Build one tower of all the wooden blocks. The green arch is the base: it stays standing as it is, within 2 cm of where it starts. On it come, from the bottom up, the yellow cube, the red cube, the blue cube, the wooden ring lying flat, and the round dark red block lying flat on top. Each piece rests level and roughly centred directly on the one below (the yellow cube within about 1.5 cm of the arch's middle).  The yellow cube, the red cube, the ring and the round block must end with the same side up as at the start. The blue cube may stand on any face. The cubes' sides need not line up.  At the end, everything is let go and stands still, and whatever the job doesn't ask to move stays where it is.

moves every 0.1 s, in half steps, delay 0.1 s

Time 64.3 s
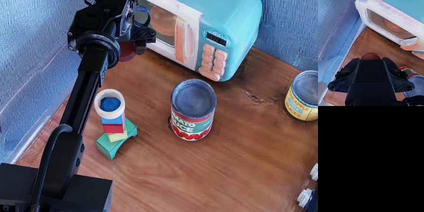C563 R484665361500596529400499503042

R488436426506502500490
R493450436506502498490
R493464444
R496472462
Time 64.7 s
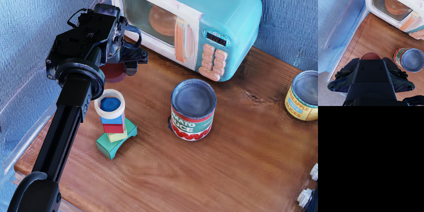C563 R481655345500596529400499503042

R497484470
R497494472
R499500472
R499498478
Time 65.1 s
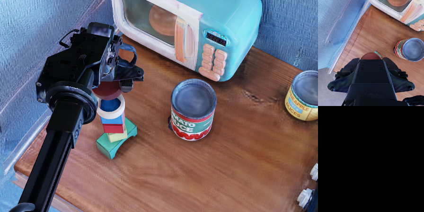C563 R480655340500595530400499504042

R499496482
R502492490
R502498496
R502506500500500500490
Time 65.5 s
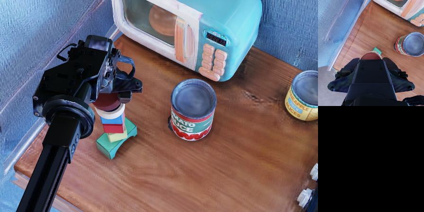C563 R480656337500595530400499504042

R502510500
R502512500
R500508500
hold
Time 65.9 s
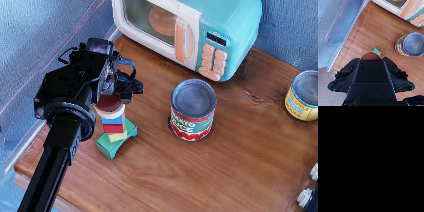C563 R480657337500595530400499504042

hold
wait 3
R502502500
R504506500
R504508500
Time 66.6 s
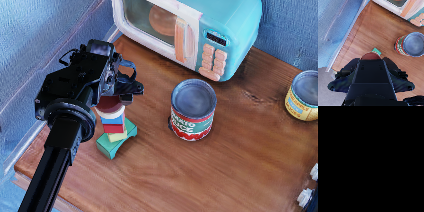C563 R480657337501595531400499504042

R502508500
R500504500
R500502500
R500502500498500500514
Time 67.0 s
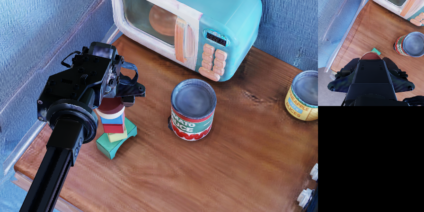C563 R481658337501595531400499504042

R500502500500500500511
R500500500500500500509
hold
hold
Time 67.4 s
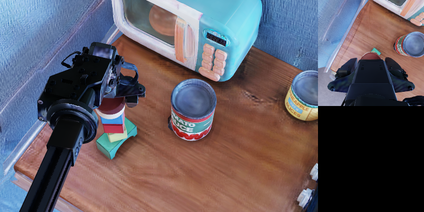C563 R481659337501595531400499504051

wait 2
R502474500502498498500
R504450500
R498442468
R493430442502498496500
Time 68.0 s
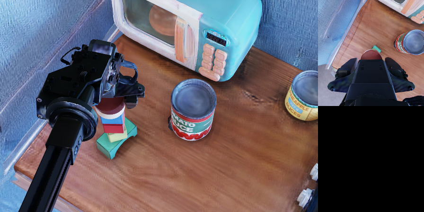C563 R480655336500596528400499504051

R496448452
R499476472
R499490482
R499494482
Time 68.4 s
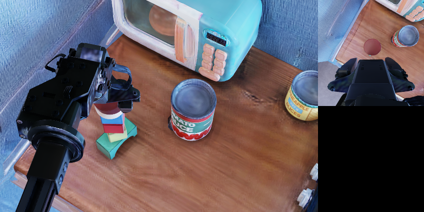C563 R479647329501595531400500503051

R499490482
R499492484
R499496488
R500498494
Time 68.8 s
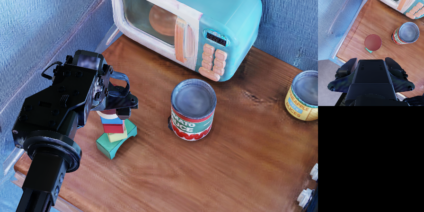C563 R479646326501595531400500503051

R502498496
R502498496
R502498496
R502498496
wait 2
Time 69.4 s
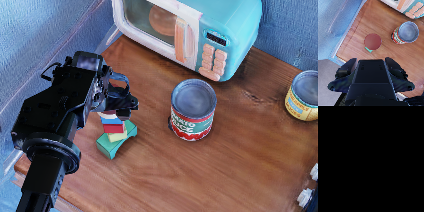C563 R479646326501595531400501503051

hold
hold
hold
hold
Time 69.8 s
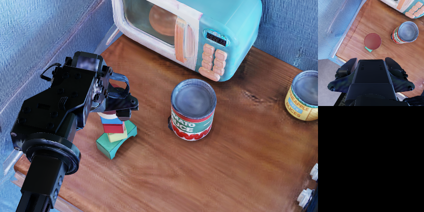C563 R479646326502595530400501503051

hold
hold
hold
hold
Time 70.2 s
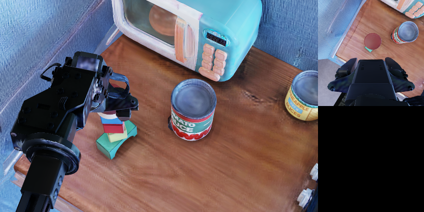C563 R479646326502595530400501503051

hold
hold
hold
hold
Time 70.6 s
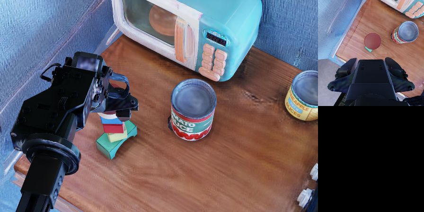C563 R479646326502595530400501503051

done
